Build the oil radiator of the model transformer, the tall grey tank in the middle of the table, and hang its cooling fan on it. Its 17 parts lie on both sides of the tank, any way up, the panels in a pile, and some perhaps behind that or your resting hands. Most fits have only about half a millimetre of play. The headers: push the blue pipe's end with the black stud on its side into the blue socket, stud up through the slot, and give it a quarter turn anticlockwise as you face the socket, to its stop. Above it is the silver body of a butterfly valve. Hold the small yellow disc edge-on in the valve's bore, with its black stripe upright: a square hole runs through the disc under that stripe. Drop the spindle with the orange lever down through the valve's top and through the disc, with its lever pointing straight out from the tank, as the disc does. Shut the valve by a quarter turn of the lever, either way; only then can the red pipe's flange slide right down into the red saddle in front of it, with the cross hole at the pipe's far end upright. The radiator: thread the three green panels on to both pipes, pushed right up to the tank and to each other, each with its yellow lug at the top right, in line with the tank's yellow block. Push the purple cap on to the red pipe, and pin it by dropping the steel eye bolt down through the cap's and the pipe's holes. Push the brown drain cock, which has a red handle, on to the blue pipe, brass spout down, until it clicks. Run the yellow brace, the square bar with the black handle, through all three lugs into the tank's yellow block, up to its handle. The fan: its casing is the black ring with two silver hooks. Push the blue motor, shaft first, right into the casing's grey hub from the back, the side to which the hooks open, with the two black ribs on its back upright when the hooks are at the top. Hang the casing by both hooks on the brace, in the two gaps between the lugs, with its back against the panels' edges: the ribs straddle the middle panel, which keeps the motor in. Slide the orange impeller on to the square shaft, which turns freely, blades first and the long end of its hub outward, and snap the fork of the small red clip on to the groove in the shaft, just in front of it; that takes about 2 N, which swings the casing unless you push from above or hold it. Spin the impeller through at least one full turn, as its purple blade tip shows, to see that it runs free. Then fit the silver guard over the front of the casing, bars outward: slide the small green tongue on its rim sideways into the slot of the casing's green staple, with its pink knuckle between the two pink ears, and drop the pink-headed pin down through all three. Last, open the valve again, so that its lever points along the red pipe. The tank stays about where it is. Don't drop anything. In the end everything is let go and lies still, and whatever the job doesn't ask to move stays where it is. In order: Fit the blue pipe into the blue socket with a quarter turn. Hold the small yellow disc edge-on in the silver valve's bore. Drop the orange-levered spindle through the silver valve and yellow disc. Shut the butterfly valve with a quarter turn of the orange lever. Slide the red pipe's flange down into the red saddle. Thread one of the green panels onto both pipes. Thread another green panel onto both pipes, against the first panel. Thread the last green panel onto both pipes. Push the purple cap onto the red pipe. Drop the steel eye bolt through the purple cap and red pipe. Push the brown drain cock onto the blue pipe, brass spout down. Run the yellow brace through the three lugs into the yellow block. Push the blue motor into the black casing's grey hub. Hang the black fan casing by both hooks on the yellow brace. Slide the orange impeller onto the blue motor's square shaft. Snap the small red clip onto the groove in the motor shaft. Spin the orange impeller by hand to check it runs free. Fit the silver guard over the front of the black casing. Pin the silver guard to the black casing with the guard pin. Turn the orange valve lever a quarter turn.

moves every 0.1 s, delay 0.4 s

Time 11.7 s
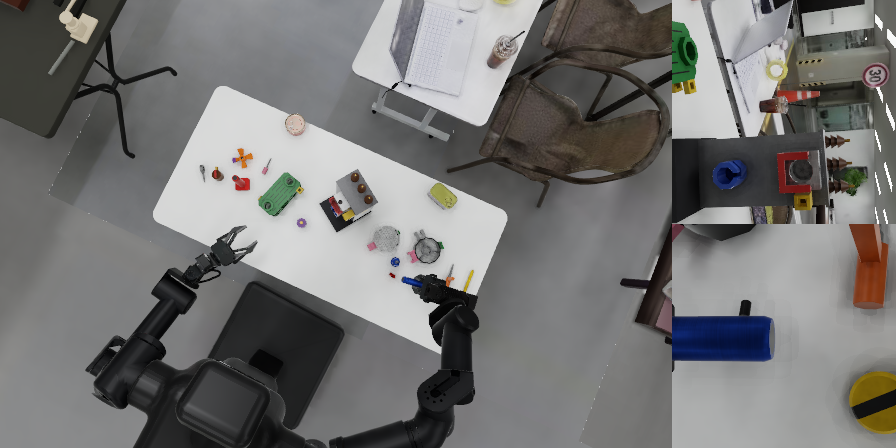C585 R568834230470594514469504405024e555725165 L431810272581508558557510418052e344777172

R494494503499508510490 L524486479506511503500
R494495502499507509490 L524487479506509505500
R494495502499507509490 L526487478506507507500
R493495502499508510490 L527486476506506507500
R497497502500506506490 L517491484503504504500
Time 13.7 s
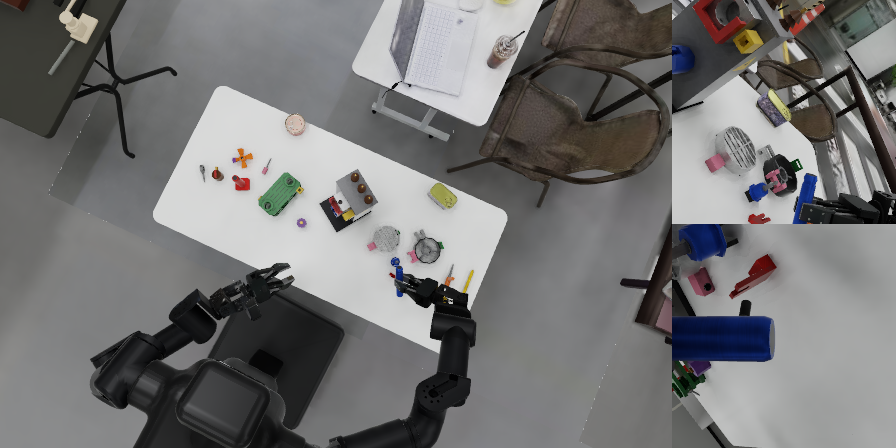C585 R549823234423551538437445446024e554736161 L464795242586528541524549416038e344777172

R489493503493510516490
R489493503493510516490
R489493503492509515490
R489493503492509515490
R489493504492509515490
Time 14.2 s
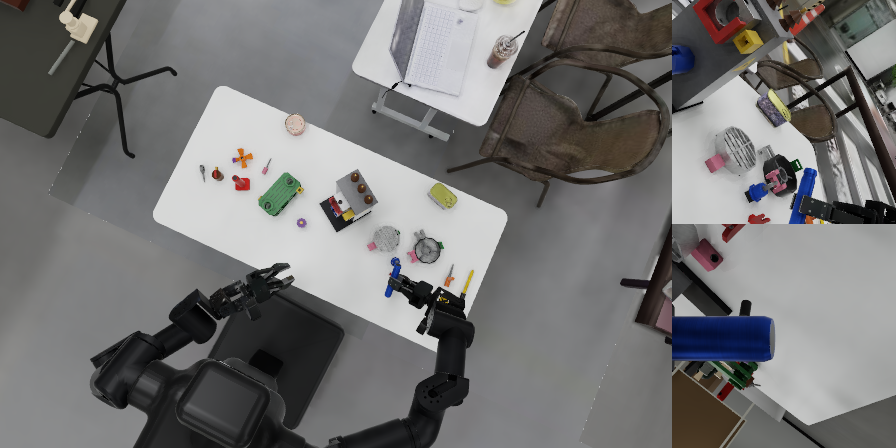C585 R543819236419534548447423466024e553738161 L464795242586528542524549416038e344777172

R488494503492509515490
R488494503492508515490
R489494503492508516490
R490494503491509515490
R489494503491508515490
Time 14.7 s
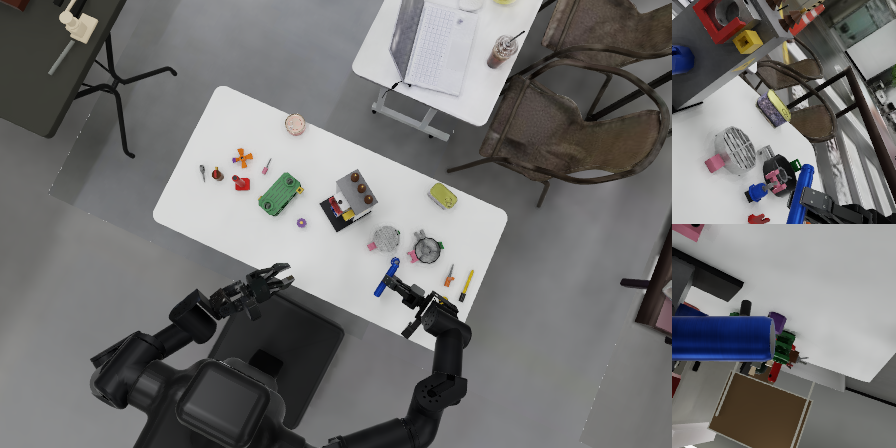C585 R538816237421520558467407486024e553740160 L464795242586528542524549416038e344777172

R490494502492507514490
R492496502493506512490e498508493
R493496502495505510490e499507493
R495495503496506510490
R494496502495505510490
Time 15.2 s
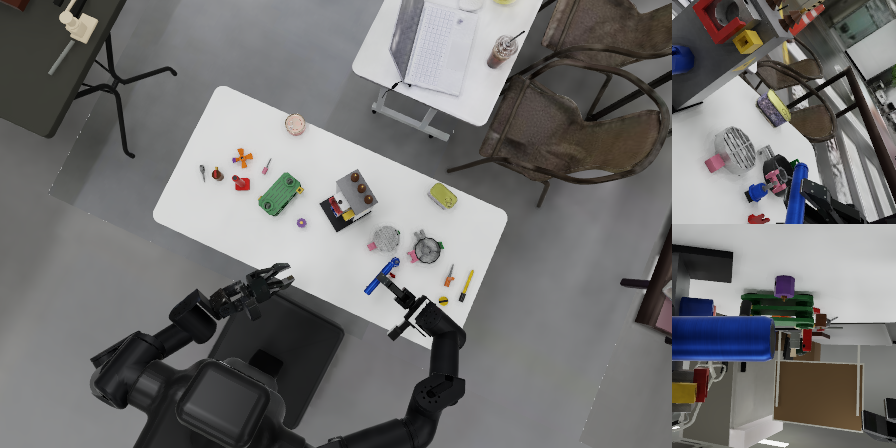C585 R532813238427509568493400505024e552742159 L464795242586528542524549416038e344777172

R493496501495504510490
R495497501496503507490
R498498500498501503490
R500498500
R500498501
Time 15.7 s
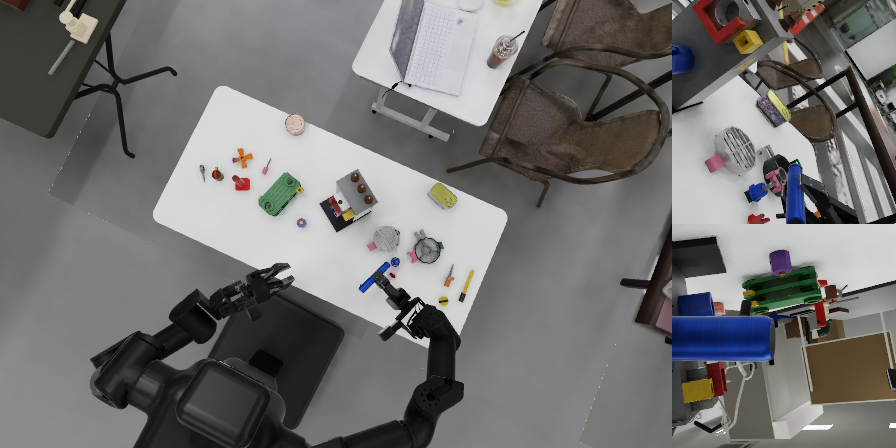C585 R529811239433503574512402515024e552745157 L464795242586528542524549416038e344777172

R501498501
R501498501
R500498501
R500498501
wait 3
R496498501496503507490
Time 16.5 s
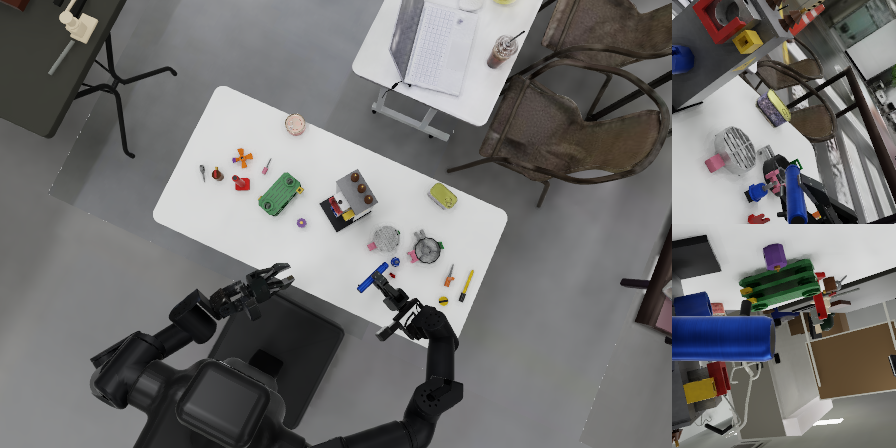C585 R528811239434502575517403518024e552746156 L464795242586528542524549416038e344777172

R492496502493506513490
R488497500491507515490
R487498499490506516490
R487498498490506516490
R487498499490506516490
R487498498490505516490
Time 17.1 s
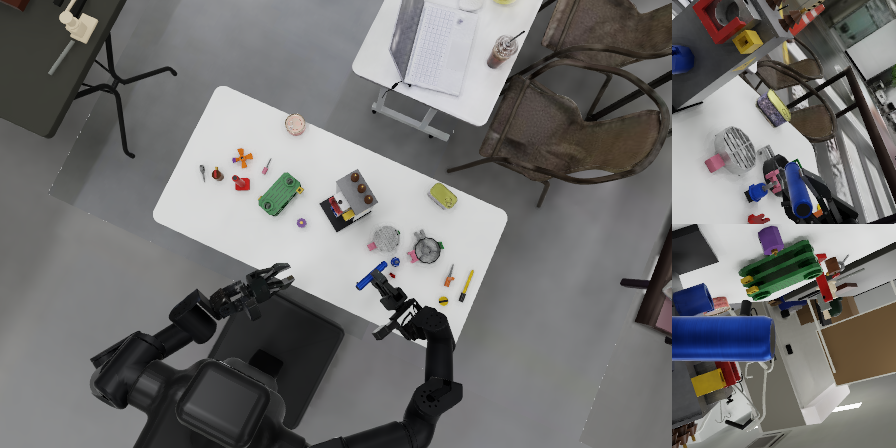C585 R526809241439499579530407522024e552746155 L464795242586528542524549416038e344777172

R486498498491505516490
R486498498491505517490
R486499498490505517490
R486498498490504516490
R486498499491504516490
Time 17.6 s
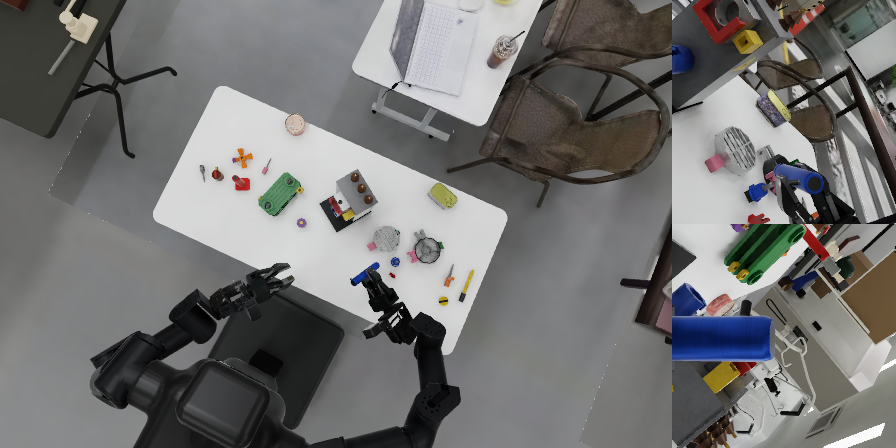C585 R521806242450497586558425531024e552747150 L464795242586528542524549416038e344777172

R486498499491505517490e500503489
R485498499491504517490e500503488
R486497499491504517490
R486496500491505517490
R485496499492504517490
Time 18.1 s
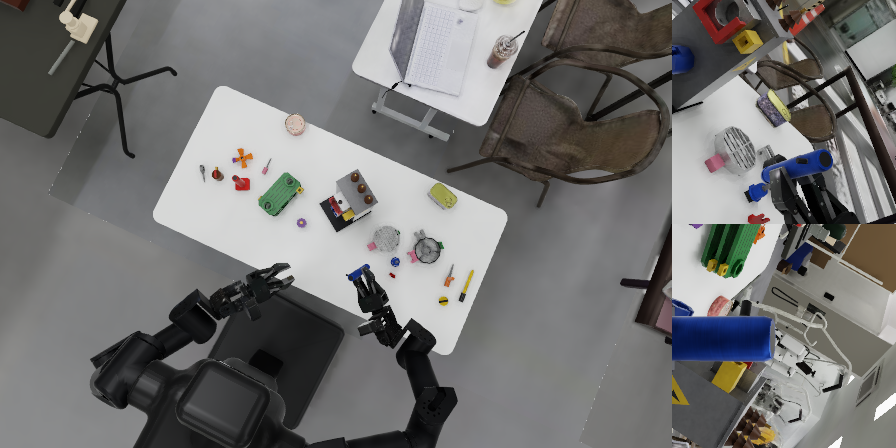C585 R516804244460498592581452534024e553747146 L464795242586528542524549416038e344777172

R484497499492504517490
R485497499492504517490
R484497499492503518490
R484497499492504518490
R484497499492504517490
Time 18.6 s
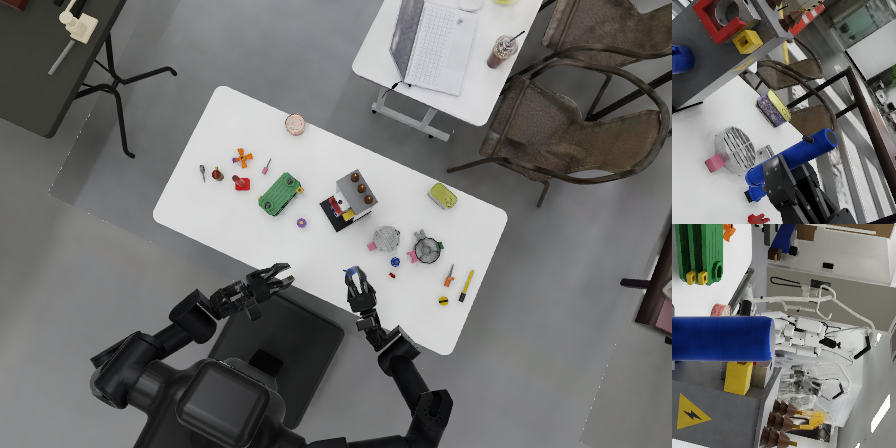C585 R511802245469501595594484530024e553747143 L464795242586528542524549416038e344777172

R484496500492503518490
R485496500493503518490
R484496500493504517490
R483496500493504518490
R483495501493504518490e497507496
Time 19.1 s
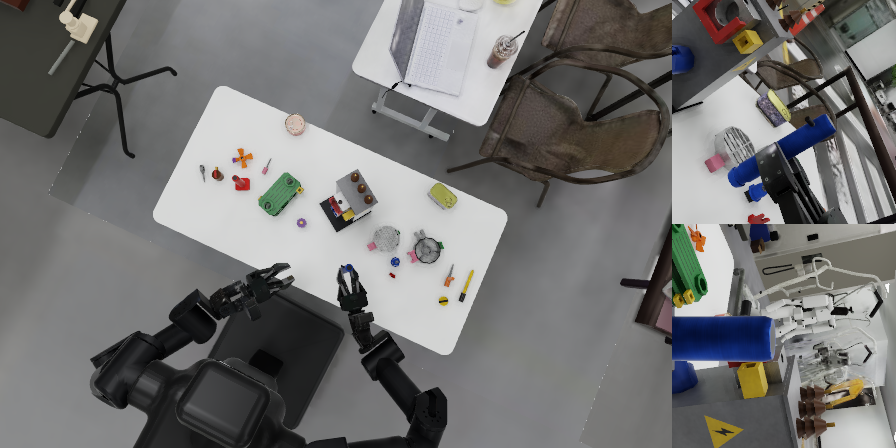C585 R505801246477507597596519522024e553748142 L464795242586528542524549416038e344777172

R483494501494503518490e496507496
R484494501495504519490
R485495501494504518490
R483495501494503518490
R483494501495504518490
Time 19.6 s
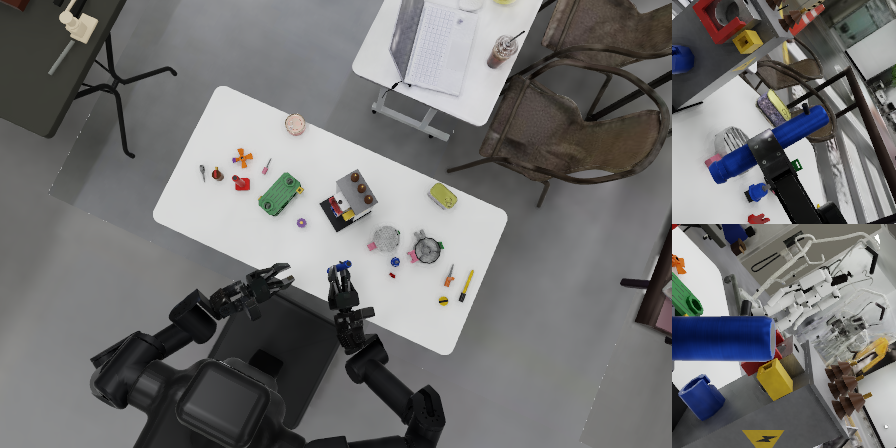C585 R499799247482514597586551509024e552749141 L464795242586528542524549416038e344777172

R483494501495504519490
R483494501495504519490
R484493502495504518490
R484494502495503517490
R490495501498502511490
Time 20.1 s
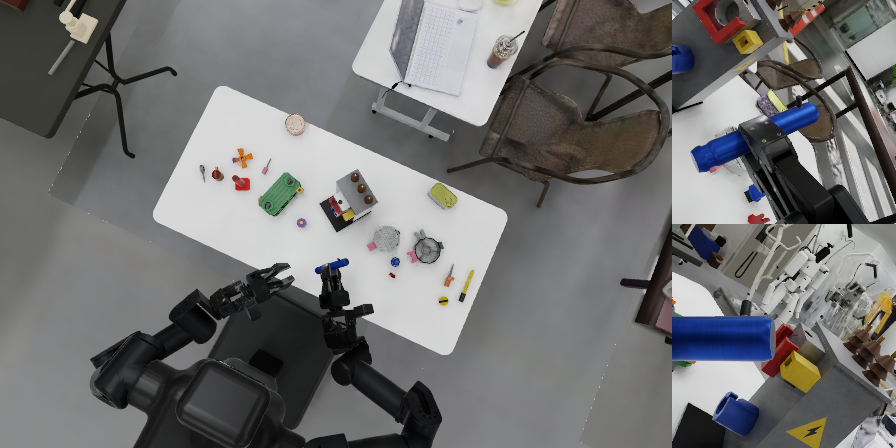C585 R492798247485520597564576494024e550752142 L464795242586528542524549416038e344777172

R491495501498502509490
R491497501497502510490
R490495501498502510490
R493496500499502508490
R492496500498502508490
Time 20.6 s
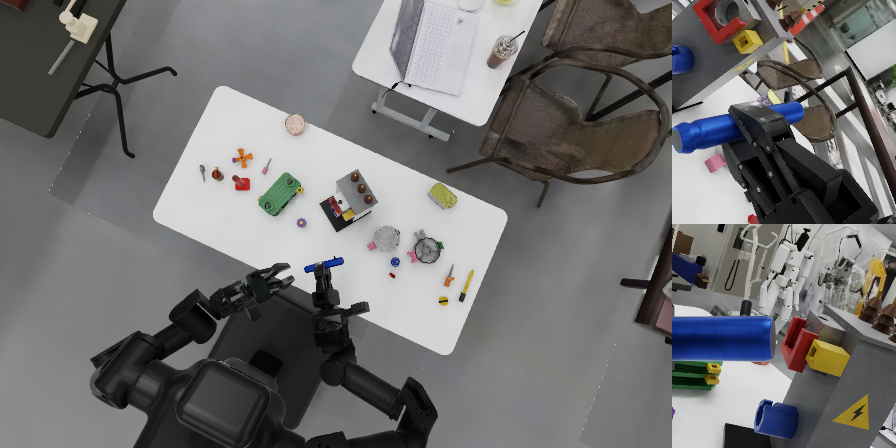C585 R487797248485525596541590483024e548756143 L464795242586528542524549416038e344777172

R491496501497502510490
R493496501499501507490e496506496
R496496500e497505496
R498499499
hold
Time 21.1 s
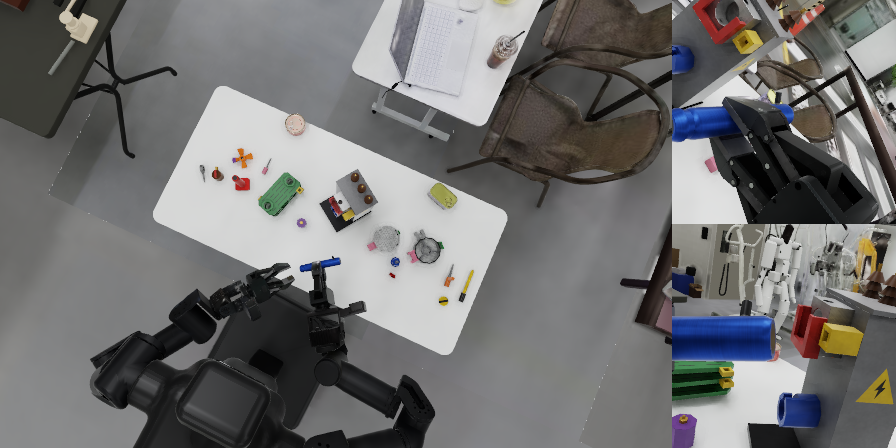C585 R484796249486528595525594476024e547758143 L464795242586528542524549416038e344777172

hold
hold
L505501502
L511502503499499499500
L515504505
L515505505499500499500
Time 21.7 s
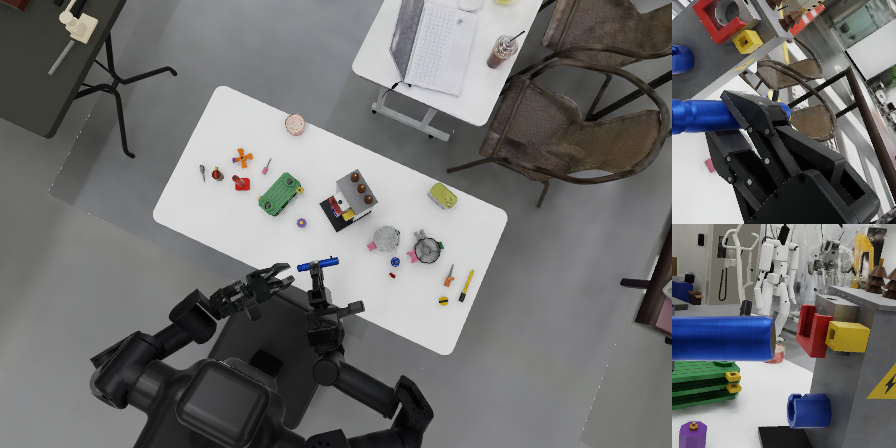C585 R483796249485528595521595476024e546759143 L464795242586528542524549416038e344777172

L510503505
L508503504
L508503504
L508503504
L507502504e502503511
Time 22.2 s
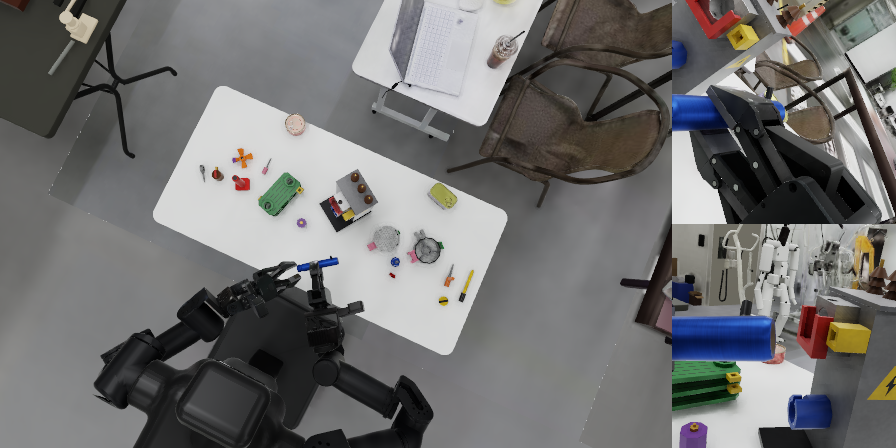C585 R482795249485527595521595476024e546759143 L469797244587528542526547416038e349780173

L506503504e501503512
L506503503
L505503503
L503502502500499500474
L501501502500499500474
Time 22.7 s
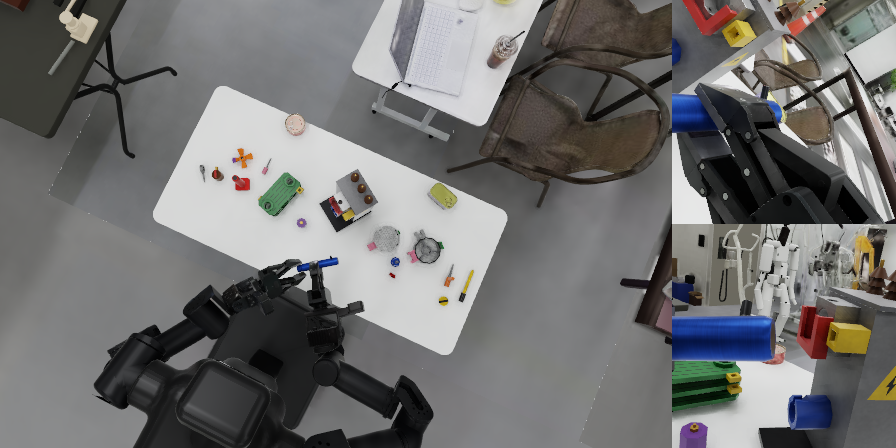C585 R482795249485527595521595476024e546759143 L473797245587527542526546415038e352782176

L501501501500500500483
L500501500500500500489
L500502500500500500489
L500502501500500500489
hold
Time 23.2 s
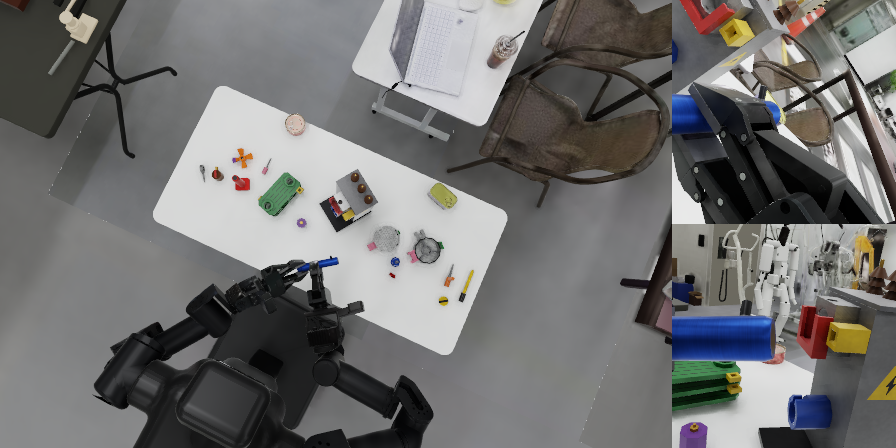C585 R482795249485527595521595476024e546759143 L474798246587527542527547416024e353783177

hold
hold
hold
R500499500500500500526
R500499500500500500526
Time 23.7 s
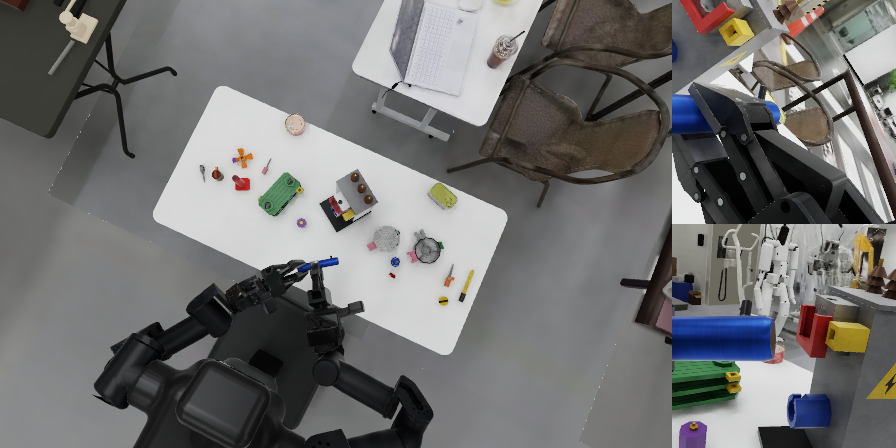C585 R482796249485527595521595476024e546759143 L475798246587527542527547416024e353783177

R500500501500500500519
R501503500499500500505 L500497500
R501502500 L500497500
L500497500
hold
R502500494 L499502505504498503490
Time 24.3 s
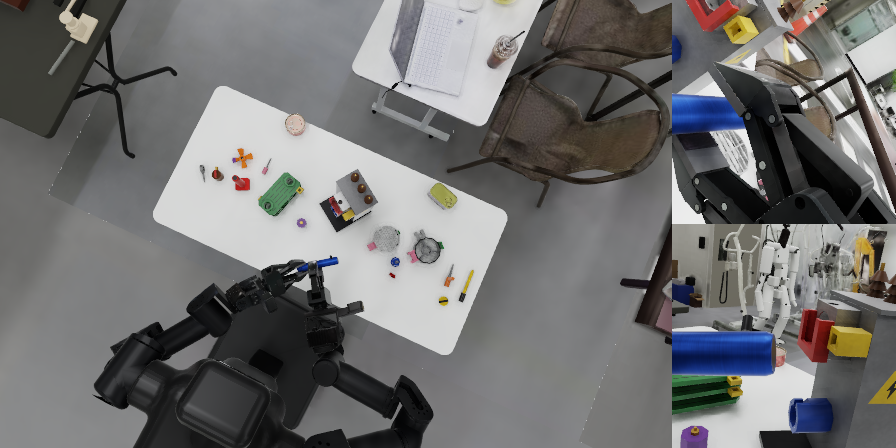C585 R482795249485527595521595477048e546759143 L474799246586528542526546415024e353783177

R503498489 L497505511508496505490
R502496482 L497509517511495507490
R502495479 L495513521513494509490
R502497480 L495516522514493509490
R502498483 L496518521515493509490
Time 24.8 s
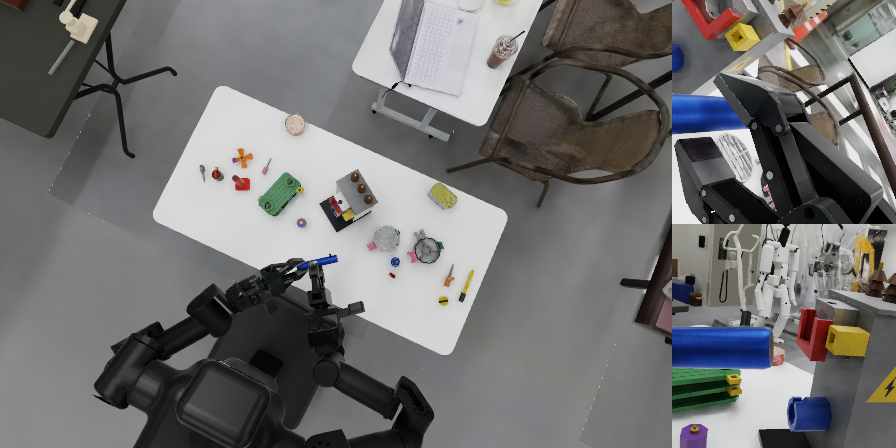C585 R483794248485527595521595476049e546758142 L474799248585528545527551418024e354783178

R500499490 L496522521514493510490
R499501496 L496523522514492509490
L496524522514492509490e510505515
L496527521514493510490e511505516
L497527521515494510490
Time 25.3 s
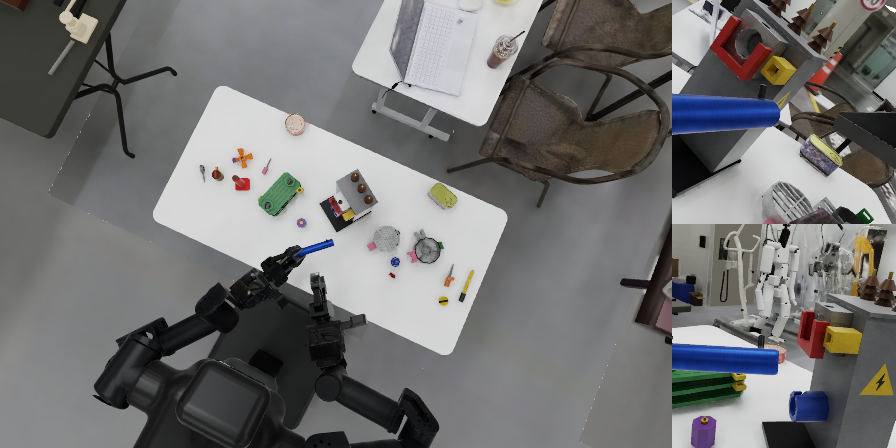C585 R484792240485527595521595476049e548756136 L471806260574526562526574438024e356785182

L497528520512494508490
L498521514508496505490
L500516512507496504490
L502514511507496504490
L502513509505497504490e510502514
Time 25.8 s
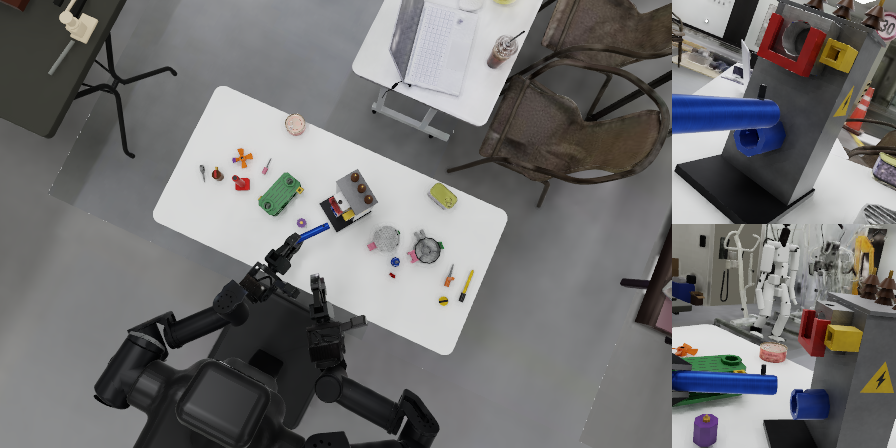C585 R484792239485528595521595476049e548755135 L467818271560519578520591463024e362787187

L502510508504498503490e506501516
L502507507504499503490
L501505505503499502490
L504502504
L506501503
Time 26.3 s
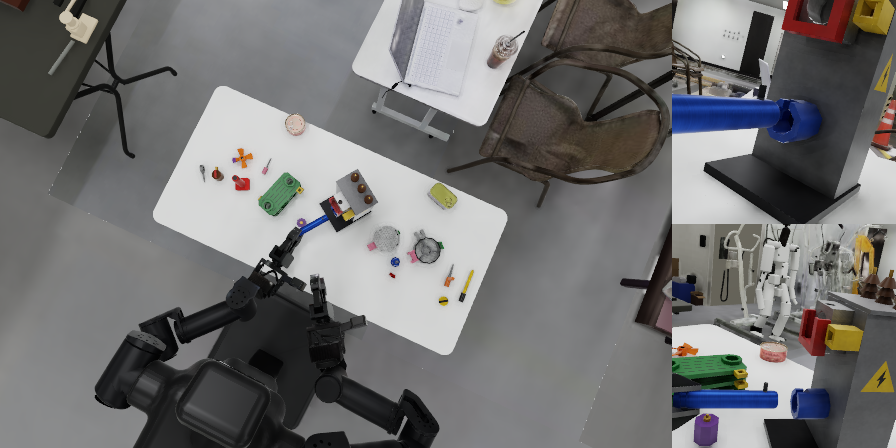C585 R484792239485528595521595476049e548755135 L467826277553513584516595475024e368789191

L507500504e504500511
L507500504e504500513
L506499504
L503499502
hold
